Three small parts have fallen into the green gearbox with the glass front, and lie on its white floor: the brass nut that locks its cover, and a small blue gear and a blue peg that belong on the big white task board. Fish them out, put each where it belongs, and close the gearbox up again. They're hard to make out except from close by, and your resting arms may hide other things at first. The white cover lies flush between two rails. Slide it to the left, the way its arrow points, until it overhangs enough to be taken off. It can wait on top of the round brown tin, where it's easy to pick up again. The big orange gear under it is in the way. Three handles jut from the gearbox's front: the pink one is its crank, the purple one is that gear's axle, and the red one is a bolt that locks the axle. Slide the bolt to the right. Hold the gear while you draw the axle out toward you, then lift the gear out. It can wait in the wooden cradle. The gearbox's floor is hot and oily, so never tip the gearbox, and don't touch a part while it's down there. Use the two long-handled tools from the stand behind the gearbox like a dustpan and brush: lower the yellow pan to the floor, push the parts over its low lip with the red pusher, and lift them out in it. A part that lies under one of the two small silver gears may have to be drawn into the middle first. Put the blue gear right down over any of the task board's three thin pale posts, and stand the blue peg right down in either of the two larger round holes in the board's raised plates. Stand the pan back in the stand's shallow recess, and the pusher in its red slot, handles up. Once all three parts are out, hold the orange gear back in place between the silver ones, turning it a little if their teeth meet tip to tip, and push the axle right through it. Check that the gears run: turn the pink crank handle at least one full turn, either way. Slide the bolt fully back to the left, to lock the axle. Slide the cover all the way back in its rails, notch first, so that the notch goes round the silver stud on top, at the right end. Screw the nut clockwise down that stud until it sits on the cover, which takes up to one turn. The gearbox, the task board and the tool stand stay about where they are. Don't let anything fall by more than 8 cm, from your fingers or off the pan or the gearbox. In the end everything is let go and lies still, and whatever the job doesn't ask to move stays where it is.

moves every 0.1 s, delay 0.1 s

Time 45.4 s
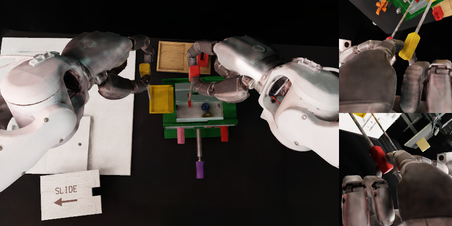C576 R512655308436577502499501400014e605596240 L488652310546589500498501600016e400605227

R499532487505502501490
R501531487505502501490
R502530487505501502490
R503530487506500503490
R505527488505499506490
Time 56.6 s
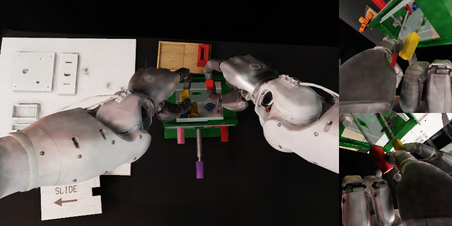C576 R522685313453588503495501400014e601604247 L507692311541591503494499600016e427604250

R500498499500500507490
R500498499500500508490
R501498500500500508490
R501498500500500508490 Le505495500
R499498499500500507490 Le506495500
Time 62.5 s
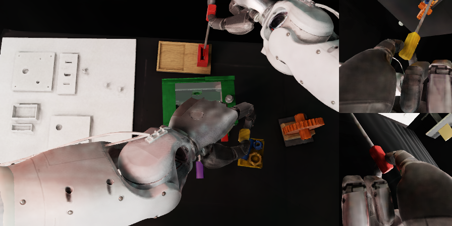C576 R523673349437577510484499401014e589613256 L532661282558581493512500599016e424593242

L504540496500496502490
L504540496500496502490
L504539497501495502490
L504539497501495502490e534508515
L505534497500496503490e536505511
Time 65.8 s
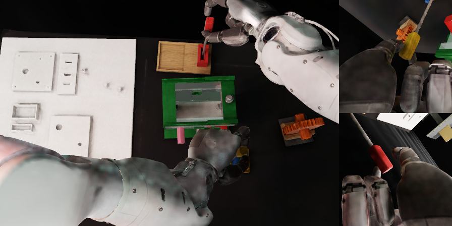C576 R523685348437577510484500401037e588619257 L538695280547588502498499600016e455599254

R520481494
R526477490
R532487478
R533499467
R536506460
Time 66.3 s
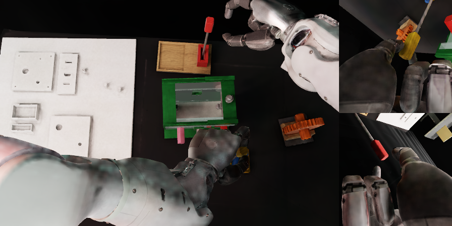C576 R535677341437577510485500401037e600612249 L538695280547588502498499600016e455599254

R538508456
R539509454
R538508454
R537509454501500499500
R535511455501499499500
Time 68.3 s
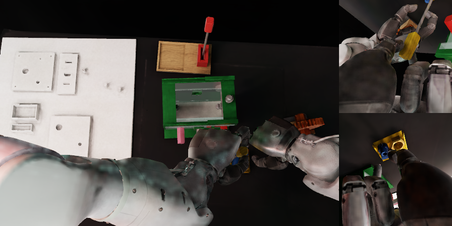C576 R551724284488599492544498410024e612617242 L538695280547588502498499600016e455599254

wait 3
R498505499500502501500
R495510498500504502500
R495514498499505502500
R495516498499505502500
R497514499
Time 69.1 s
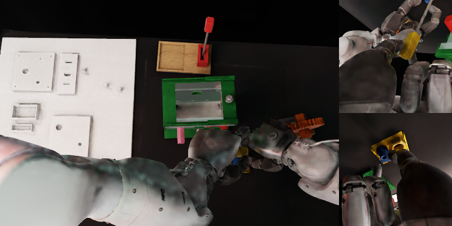C576 R549729283485599492538499408024e611620244 L538695280547588502498499600016e455599254

R500511500
R500505500500500500483
R500501499500500500483
hold
hold
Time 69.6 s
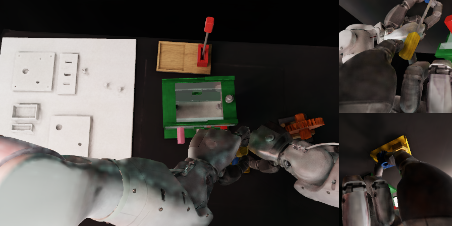C576 R549733283484598492537499407012e610623244 L538695280547588502498499600016e455599254

hold
R502493500
R503487500
R509484496
R515482492
R515487482
R512493473
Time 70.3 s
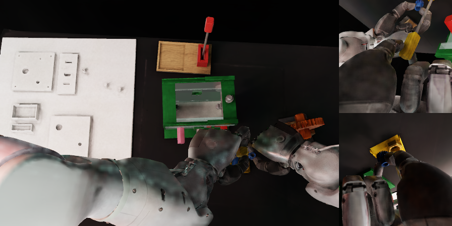C576 R553725280484598492537499407012e614618239 L538695280547588502498499600016e455599254

R506497462
R501499454
R491501463499498500500
R483501475499496501500
R468502485500493501500
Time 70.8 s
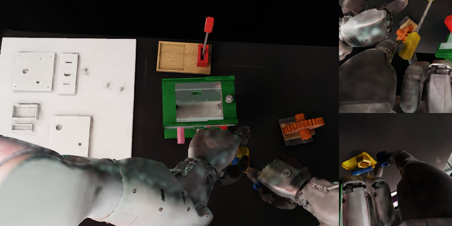C576 R553724261484598491539498408012e619617233 L538695280547588502498499600016e455599254

R456502493500491501500
R463506495499492501500
R475511497499495500500e486516516
R488514499e493517508
R497516499
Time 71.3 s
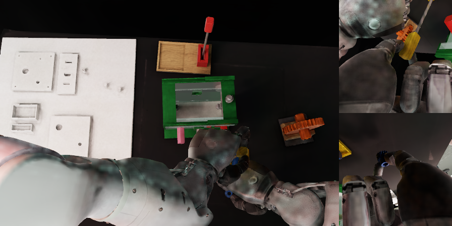C576 R536728258484598489549498413012e611622243 L538695280547588502498499600016e455599254

R499509500
R499502500
hold
hold
R500501500500500502500
R500503500499500503500
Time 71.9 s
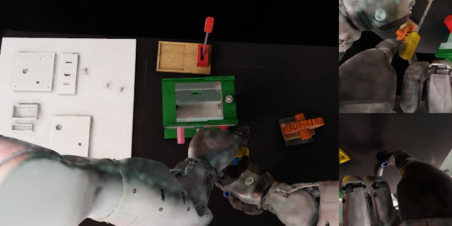C576 R536731258483598489550499413012e610625244 L538695280547588502498499600016e455599254

R501505500498500504500
R501506501498500506500
R501505500498500506500
R500504500498500504500
R500502500499500502515
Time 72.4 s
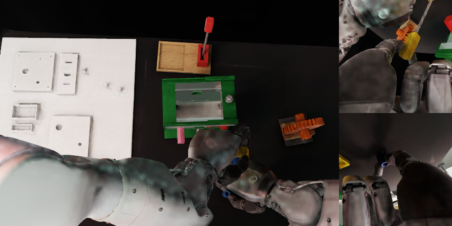C576 R536734258476596486550500413012e611628243 L538695280547588502498499600016e455599254

R500500500500500501515
R500500500500500500509
hold
hold
hold
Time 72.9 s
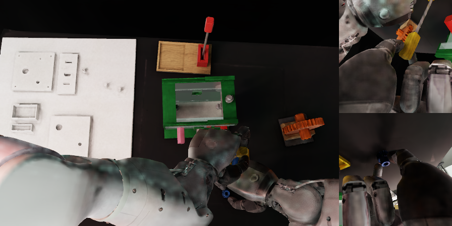C576 R536734259475596485550500413022e612628243 L538695280547588502498499600016e455599254

hold
R500492500
R500483500
R505478501500503501500
R509476502500506502500
R523485504500515506507
R536495507499523509507e532505457
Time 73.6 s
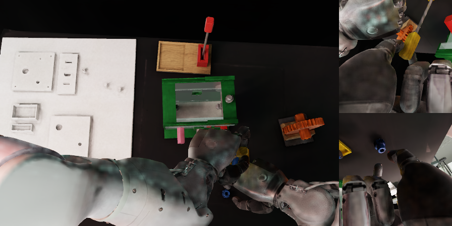C576 R540725259471595487543501410023e618623236 L538695280547588502498499600016e455599254

R543499507498527510510
R545499508499529511507
R529503512499527509505
R512506515499523508500
R496508521499522508500
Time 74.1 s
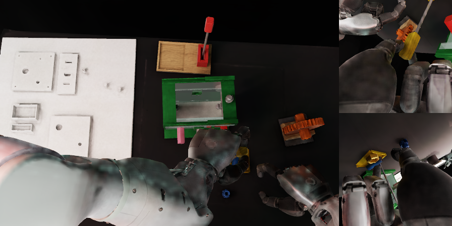C576 R558725263452588505495503400034e629627219 L538695280547588502498499600016e455599254

R487510524499522508500
R487509518499516507500e491523513
R491507512499511505500e496520502
R497504506499506502500
hold
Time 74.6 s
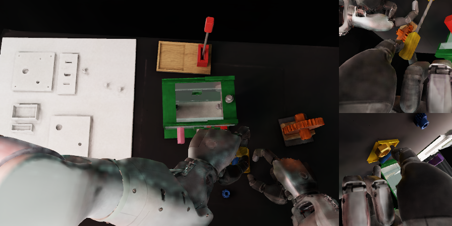C576 R554729271445582519466499406035e625636226 L538695280547588502498499600016e455599254

hold
hold
R496503502501499500500
R491506504501497499500
R489509504501497499500
R490511504501497500500e496516500
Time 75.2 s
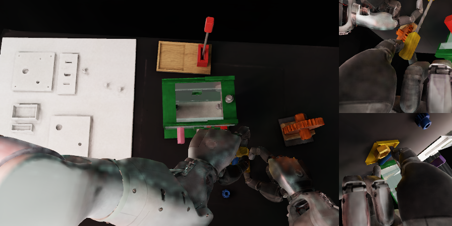C576 R551731273446582519467500405035e623638228 L538695280547588502498499600016e455599254

R494510502e500516494
R499511499
R500506499500500500478
R499501500500500500478
R501501500500500499488
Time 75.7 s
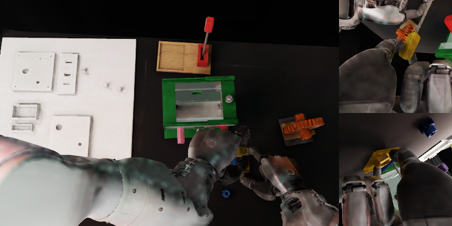C576 R549735273445581518470501405027e622643228 L538695280547588502498498600016e455599254

R502501499500500499493
R502501500499500500493
R501501500499500500493
R503493499
R505485499
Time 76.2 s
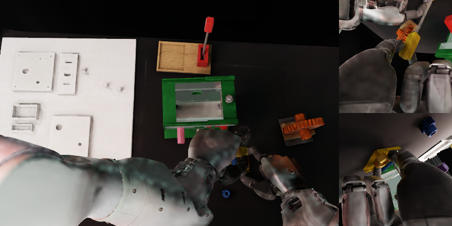C576 R549735273445582518470500405025e622642227 L538695280547588502498498600016e455599254

R506484494500495500490e514491479
R508487487500489501490e516490474
R515492473500479501490
R519495464499471501490
R518500469499475501490
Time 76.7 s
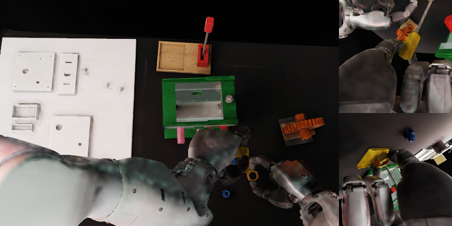C576 R555729265442581503494499400025e629637217 L538695280547588502498498600016e455599254

R513503477500481501490
R505510488500490501490
R501515497
R498509499
R499501500
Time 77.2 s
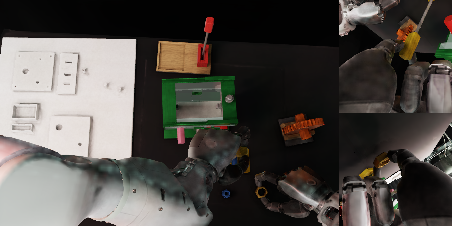C576 R559734258442581489516498401025e630635215 L538695280547588502498498600016e455599254

R499499500
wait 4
R499501501499500501490
R499503501498500502490
R499505500497500503490
R499505500497500503490
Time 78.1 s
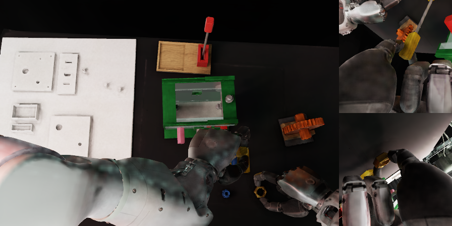C576 R559735258440579488516497401025e629636216 L538695280547588502498498600016e455599254

R499502500498500502521
R500500500500500501521
R500501499500500500513
hold
hold
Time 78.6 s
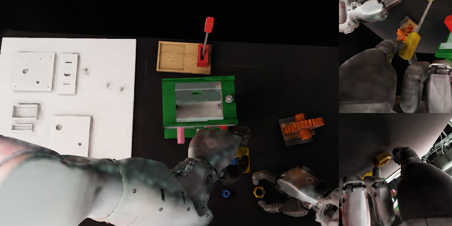C576 R559736258438578486516495401040e629637216 L538695280547588502498498600016e455599254

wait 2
R500491500
R500481500
R501477507501504499505
R501476513501507498505
R500485530502516497515
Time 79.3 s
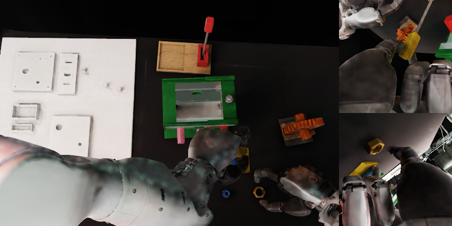C576 R559728259439578488513495401043e630634213 L538695280547588502498498600016e455599254

R499495544503525495513
R490502537502518496510
R482506527501509498505
R480508519500504500500
R481507512
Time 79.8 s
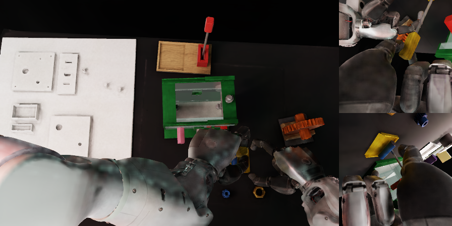C576 R554728276443582507484498401059e628636220 L538695280547588502498498600016e455599254

R490504506
R497501502
hold
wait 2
R495502501500498496500
R490506502500495492500
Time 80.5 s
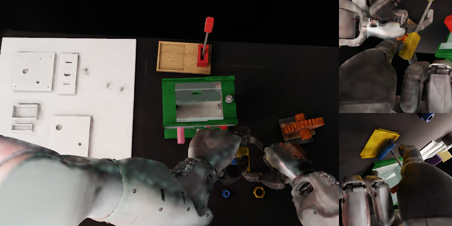C576 R550729278444582507484498401059e625638225 L538695280547588502498498600016e455599254

R487508501499493491500
R486510501499493491500
R492511501500496495500
R497511500
R500507500500500500476
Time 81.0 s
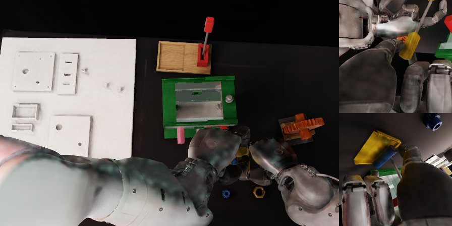C576 R545734279454589502493499400059e620639231 L538695280547588502498498600016e455599254

R499501500500500500476
R500500500500500500490
R500500500500500500493
R500500500500500500493
R500500500500500500493
R501492500
R503485500
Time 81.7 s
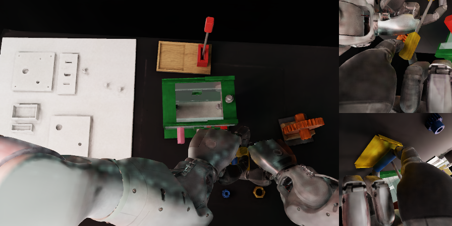C576 R544734279454589502493499400047e621639231 L538695280547588502498498600016e455599254

R513481497499501500490
R521479494498502501490 Le505497498
R533478491496503503490 Le505496498
R541477488495504504490
R533473493491508507490 L500492500
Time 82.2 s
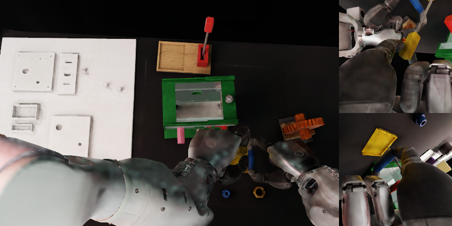C576 R555724276451587499490494401047e628632220 L538695280547588502498499600016e455597253

R521468498487511511490 L500483500499502500490
R509464504484513514490 L501462502500504499490
R501462508482515516490 L500447503501505499490
R498461509482515516490 L500439504501506499490
R499462509481515516490 L501436503501506499490e476465467
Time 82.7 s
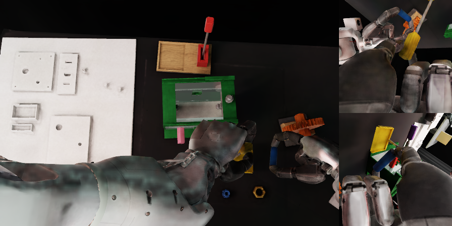C576 R562706276431571490473462412047e634626204 L537678280547588498504500600016e447588247

R497465509481515516490 L500436504501506499490e478470467
R495467509481515516490 L500438504501506499490
R491474509481515516490 L494452513501504499490
R487480510481515516490 L489465521
R482486510480515517490 L480481534e477512502
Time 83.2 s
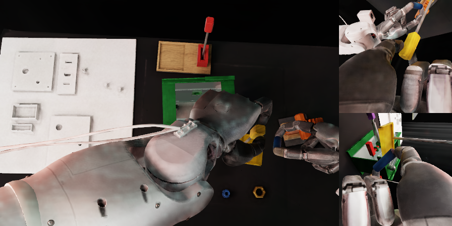C576 R559690280410543492469425442047e634624202 L536650284546588494513500599016e435578234

R480490510481516516490 L473492546e477520510
R480492510481515516490 L469498551500498499490
R479492510480515516490 L469499552
R478493510481515516490 L469499552501498499490
R476493510481515516490 L468499552e494518512
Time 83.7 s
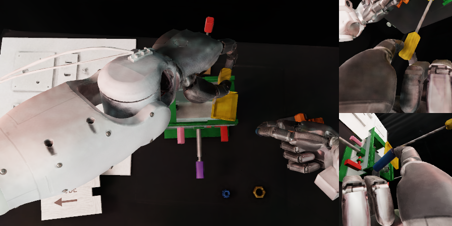C576 R548685285401512511486403482047e632625211 L521646309547588495512499599016e428585238

R467496510486511511490 L468500552501498500490e498519514
R458500509491507507490 L468500552
R455503507496503504490 L469500551500499500490
R455505506 L469500552500498500490
R465503504e483501529 L473505547
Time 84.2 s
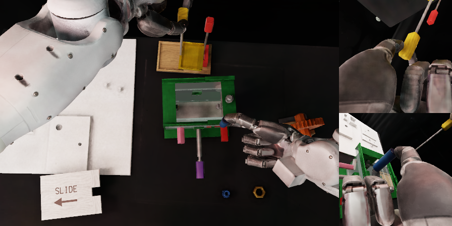C576 R528685290403500524500400502047e626627224 L503646337547588498508498600016e429594245

R476502503e486499521 L477509541501499500490
R489501502 L485524527
R497501500 L493537515
L497550506
L500558501
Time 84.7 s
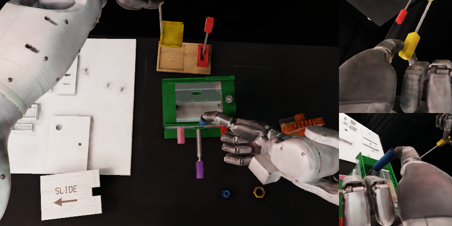C576 R520685291403500524500400502047e621628232 L494659352547588499507498600016e435607254

L501559500
L502556500
L502540500
L501524500
L501509501
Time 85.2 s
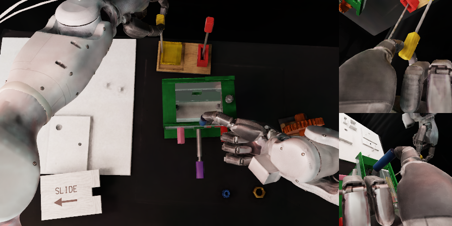C576 R520686291403500524500400502047e621628232 L494686352547588499507498600016e437620258

L501502500
L501498501
L501498501
L501498501
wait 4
L500505502500499500490
L501510503
L501512502499498500490
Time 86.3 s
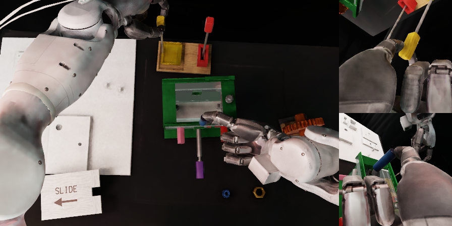C576 R520686291403500524500400502047e621628232 L494688353547588499506497600016e438622258

L501511502
L500510501
L501508499
L500504500500500500527
L500501500500500500527
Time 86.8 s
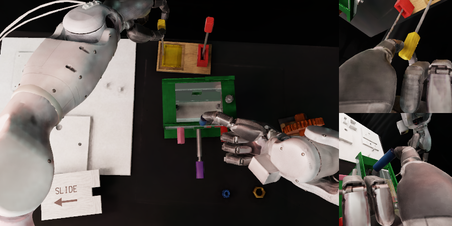C576 R520686291403500524500400501047e621628232 L494693354547588500505498600017e440626259

L500500500500500500520
hold
hold
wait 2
L496493500
L491486500
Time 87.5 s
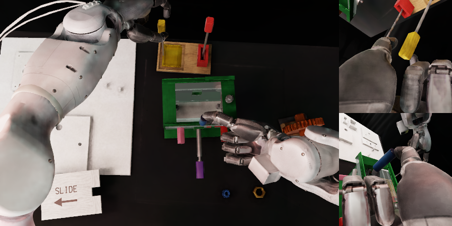C576 R520686291403500524500400502047e621628232 L494693354547588500505498600037e439625259

L486476498
L484470495
L491473483500501499500
L500481470
L508483457499502498500
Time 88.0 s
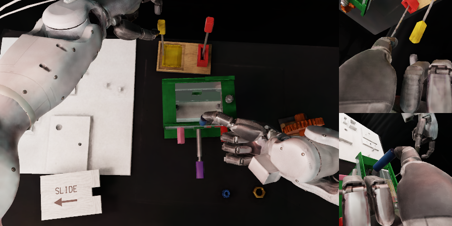C576 R520686291403500524500400501047e621628232 L490681348548588499506498600037e431615254

L513483447499503497500
L514483444500502497500
L514483445500502497500
L514483445500503496496
L515483445500503496500
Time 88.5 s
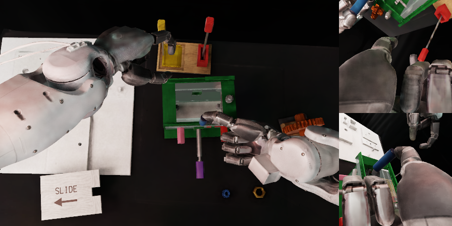C576 R520686291403500524500400501047e621628232 L497673319552585495511499599037e417602243

L515487450499502497500
L515491455499502498500
L517504471
L519516485
L516519491
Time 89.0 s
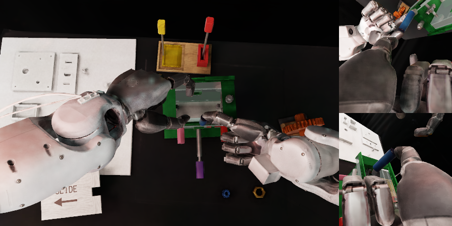C576 R520686291403500524500400501047e621628232 L506670298555583493514499599036e412598236

L513517496
L507510499
L502503499
hold
hold
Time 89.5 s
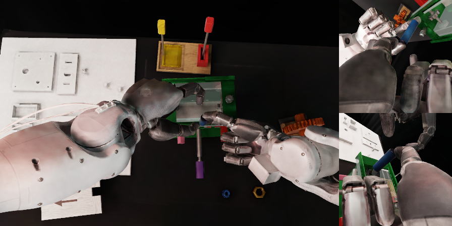C576 R520686291403500524500400501047e621628232 L510676296555583492514500599036e416600240

L503504499
L506508499500500499500
L509512498
L511514497
L509512498
L506508499
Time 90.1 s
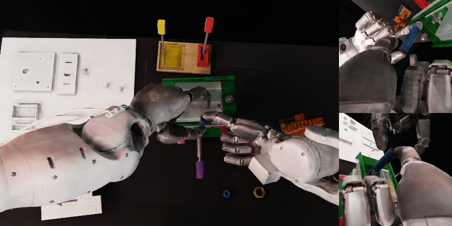C576 R520686291403500524500400501047e621628232 L514681295556583493514499599036e418602244

L503504499500501500472
L501501499500501500472
L500500500500500500493
hold
hold
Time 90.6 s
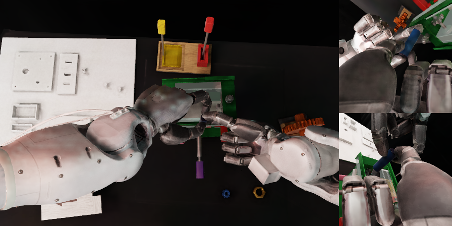C576 R520685291403500524500400501047e621628232 L515682295556582492515499599013e420603245

hold
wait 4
R500500500500500500518
R500500500500500500518
R500500500500500500511
hold
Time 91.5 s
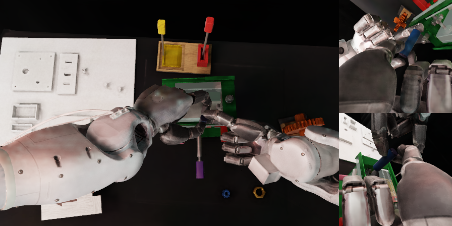C576 R520686291403500524500400501058e622628232 L515682295556583492515499599013e419603245

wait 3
R508500498
R517499496
R528499494501498499500 L491500500
R536499493502497498500 L481500501
R534500497508490493500 L462500503
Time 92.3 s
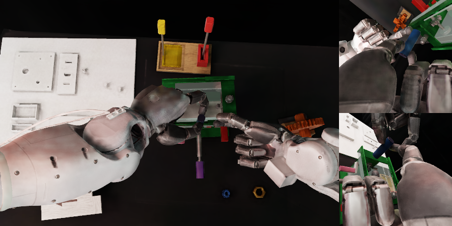C576 R529686289402501522499400500059e625626226 L513682295556583492515499599013e417603243

R530500502514484487500 L447500503
R529500504517480484500 L440502504500498499490
R530500504518478483500 L437504505500496499490
R530500505518478483500 L438510506500492500490
R530500505519477483500 L440516506500488500490
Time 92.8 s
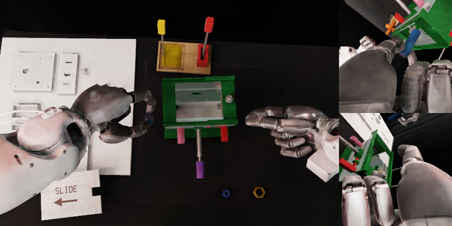C576 R546686291404525492478408468059e628622220 L483684297556582494511500599013e402605229

R530500505519477483500e499486500 L441522506500485499490
R530500505519478483500e499486500 L442525506500483499490
R529499505519477483500 L443526506500482500490
R530500504518477483500 L443526506500482500490
R530500504518478483500 L443527506500482499490
